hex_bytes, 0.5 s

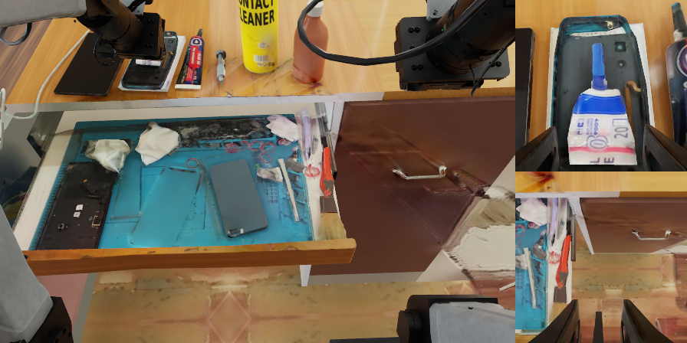R 185 296 371, -1 85 53, 100 0 3, 28. L -209 395 591, 3 77 64, 100 3 -9, 55. Camera 545, -2 79 62, 100 2 0

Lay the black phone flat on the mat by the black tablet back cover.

800800800800800800B644D2B7D43E8DF62264B6E4
